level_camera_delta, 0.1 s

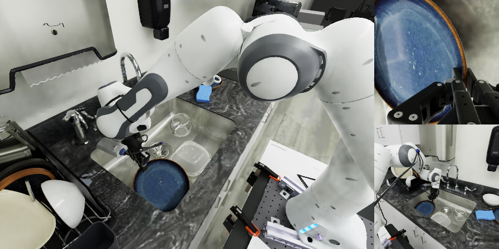R -146 620 437, 25 95 -21, -75 32 57, 11. Camera 543, 3 66 75, 100 -5 0

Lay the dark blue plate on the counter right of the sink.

R509444500506501505489
